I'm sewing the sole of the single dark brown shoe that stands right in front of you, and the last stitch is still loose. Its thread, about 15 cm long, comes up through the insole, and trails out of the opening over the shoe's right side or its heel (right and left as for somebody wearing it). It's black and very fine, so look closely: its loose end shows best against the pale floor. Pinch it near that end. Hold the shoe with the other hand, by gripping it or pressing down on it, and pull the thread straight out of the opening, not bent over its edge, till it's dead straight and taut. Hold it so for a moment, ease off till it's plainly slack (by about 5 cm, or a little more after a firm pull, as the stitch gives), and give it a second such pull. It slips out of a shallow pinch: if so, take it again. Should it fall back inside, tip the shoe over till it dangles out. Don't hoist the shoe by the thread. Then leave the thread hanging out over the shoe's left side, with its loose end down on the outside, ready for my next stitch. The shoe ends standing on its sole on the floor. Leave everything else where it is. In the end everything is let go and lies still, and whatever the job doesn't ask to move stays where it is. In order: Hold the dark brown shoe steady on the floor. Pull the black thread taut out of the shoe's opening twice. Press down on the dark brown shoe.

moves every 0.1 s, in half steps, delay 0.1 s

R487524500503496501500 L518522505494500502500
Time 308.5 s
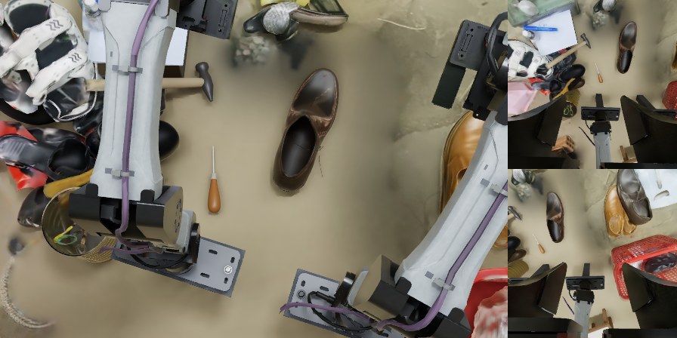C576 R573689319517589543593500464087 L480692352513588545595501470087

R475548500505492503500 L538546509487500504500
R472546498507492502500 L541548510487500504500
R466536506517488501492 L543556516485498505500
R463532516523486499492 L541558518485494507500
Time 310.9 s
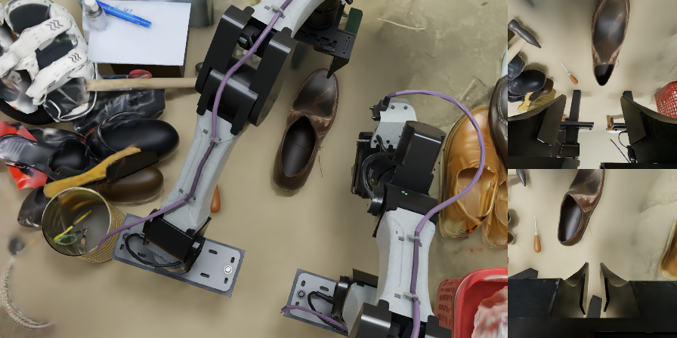C576 R544763317484579560598519502017 L524762363493599491594503467087

R482552541528478504500 L526574471471498507500
R486542542530480503500 L518564465471498509500
R489524545532482500500 L513548462473498508500
R493514544529484499500 L507536464475498508500
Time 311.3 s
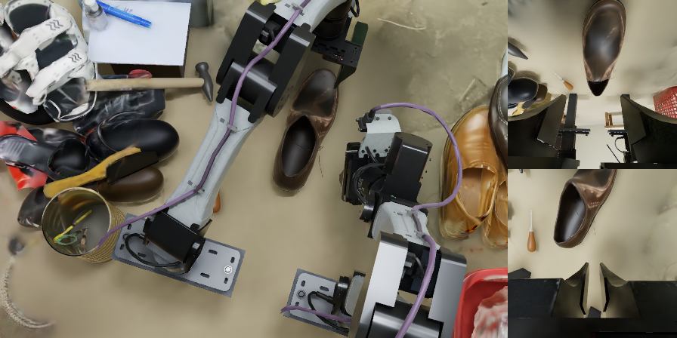C576 R541774318477576560597522509017 L528774363491598484594503466087

R496508541527486500500 L502526460475498508500
R498506534523488499500 L497520459475498508500
R497506524519488500500 L495516458475498508500
R497504518517490501500 L493512458478498509500
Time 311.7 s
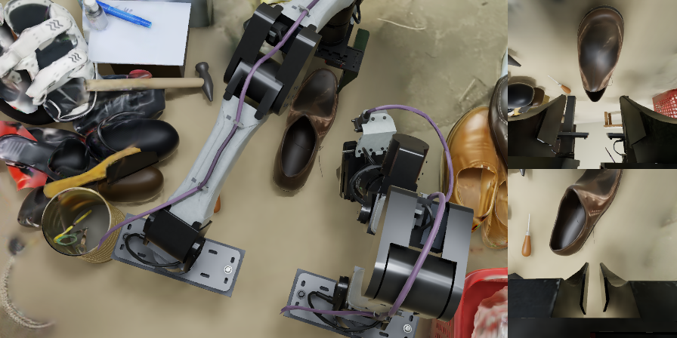C576 R541778322474572565597521515017 L529781363491598480594502466087

R497506516515492501500 L492510456478498509500
R495508510511492503500 L493508458478498509500
R495508510511492503500 L493510458478498509500
R497504509511492503500 L493508458478498509500
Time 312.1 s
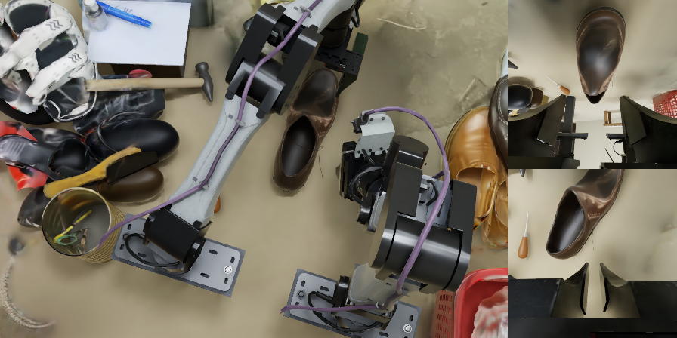C576 R541781323473570566596521517017 L529783362490597478594502467087

R496498508509494501500 L493502458478498509500
R495494506509494501500 L494496460480498509500
R495492504507494502500 L494492460480498509500
R494494502507494502500 L491490459480498509500
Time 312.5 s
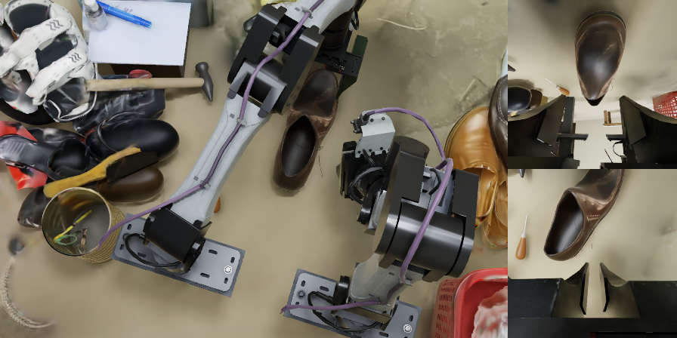C576 R541781324473569567596520518017 L530785362490597478594502467087

R494496500505494503500 L491490459480498509500
R496496499 L491490459480498509500
R496498499 L490492461482500508500
L490490468483500507500
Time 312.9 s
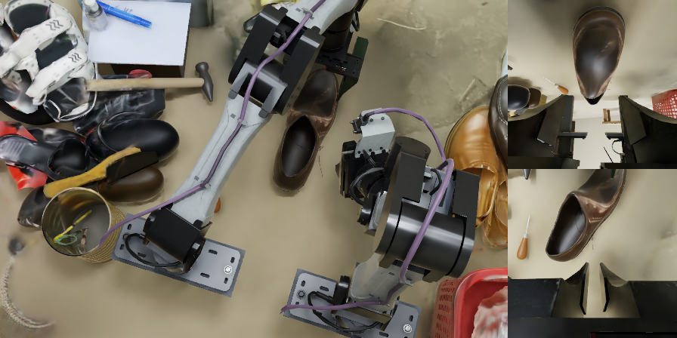C576 R541780324471567568596521521017 L530785360490596474594501467087

L488490476489500506500
L491492486493500504500
L493494492
L494496495
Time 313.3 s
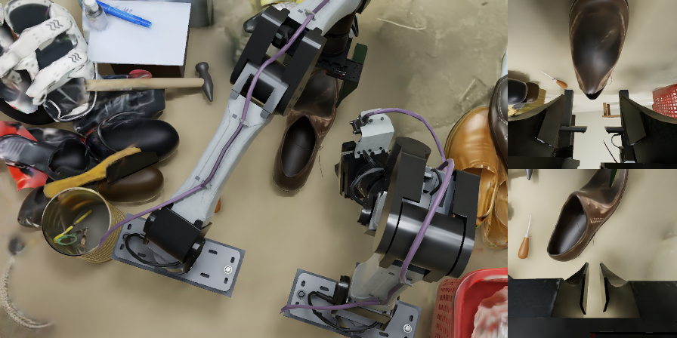C576 R540780324470567568595521522017 L529784357487594469594502467087

hold
hold
hold
R495530504 L498526492
R490558509 L499552484
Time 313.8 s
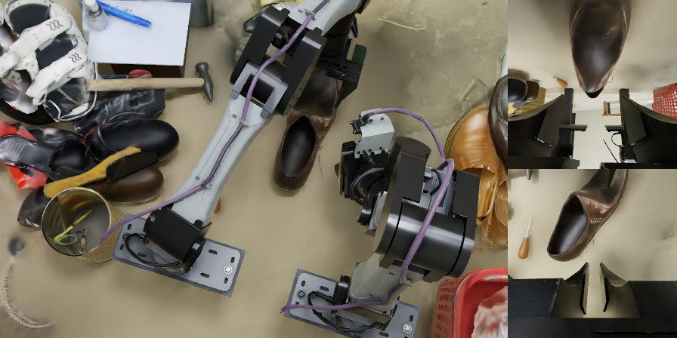C576 R540781324470567568595521522017 L528784356487594468594502467087

R485578517 L501576485502502499500
R487568538509502495500 L512586498509504495500
R498538559518504492500 L518580509510504493500
R507526575522508491500 L514574510508502493500
